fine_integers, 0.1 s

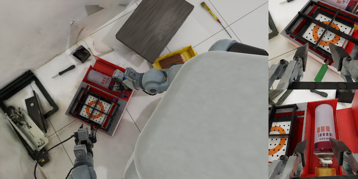R 349 -115 130, 65 23 -73, 20 -97 -13, 42. L 326 122 162, 48 -51 -71, -76 -65 -4, 40. Camera 113 39 1200, 11 -17 -98, -85 -53 0
34919,-11515,13014,-27428,-2032,-10567,4213,32575,12185,16233,24156,-11417,10152,3958

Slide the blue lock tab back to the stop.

29470,-10464,13046,-27449,-3126,-9223,3954,32593,12192,16241,24157,-11420,10139,4038
